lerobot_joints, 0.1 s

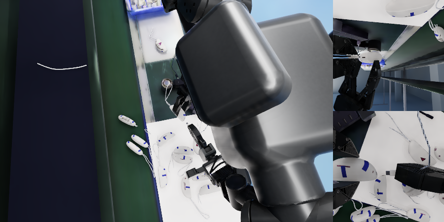R joints -28 -72 122 -141 35 56 2, 68 -178 124, 29 30 -91, 85 36 39, 44. L joints 35 24 -35 -92 61 17 -36, 34 -89 131, 27 -95 -18, 2 -18 98, 6. Camera 194 122 1040, -7 -32 -94, -98 20 0
{"right_j1.pos": -28.1, "right_j2.pos": -71.5, "right_j3.pos": 121.6, "right_j4.pos": -141.0, "right_j5.pos": 34.8, "right_j6.pos": 55.9, "right_j7.pos": 1.8, "right_grip.pos": 42, "left_j1.pos": 34.5, "left_j2.pos": 23.9, "left_j3.pos": -35.1, "left_j4.pos": -91.7, "left_j5.pos": 60.8, "left_j6.pos": 17.4, "left_j7.pos": -35.6, "left_grip.pos": 5}

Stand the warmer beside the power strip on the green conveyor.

{"right_j1.pos": -28.1, "right_j2.pos": -71.5, "right_j3.pos": 121.6, "right_j4.pos": -141.0, "right_j5.pos": 34.8, "right_j6.pos": 55.9, "right_j7.pos": 1.8, "right_grip.pos": 0, "left_j1.pos": 33.1, "left_j2.pos": 22.3, "left_j3.pos": -35.2, "left_j4.pos": -90.5, "left_j5.pos": 62.0, "left_j6.pos": 19.1, "left_j7.pos": -35.1, "left_grip.pos": 0}
